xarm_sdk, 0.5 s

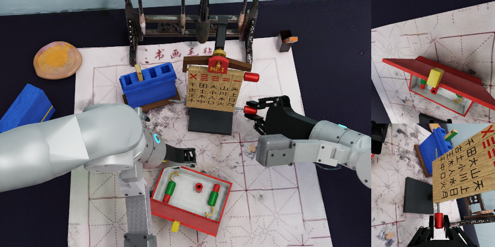R 505 -95 99, 62 62 -48, 69 -15 71, 15. L 415 41 82, 17 -36 -92, 8 93 -36, 22. Camera 164 52 808, 41 -3 -91, -6 -100 0
right.set_servo_cartesian([504.9, -95.0, 98.8, 124.3, -31.4, 115.3])
right.set_gripper_position(172)
left.set_servo_cartesian([414.5, 41.0, 82.2, -158.8, 10.7, 179.1])
left.set_gripper_position(260)

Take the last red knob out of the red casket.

right.set_servo_cartesian([504.9, -95.0, 98.7, 124.3, -31.4, 115.3])
right.set_gripper_position(0)
left.set_servo_cartesian([388.0, 34.7, 69.3, -167.9, 22.0, 160.6])
left.set_gripper_position(270)
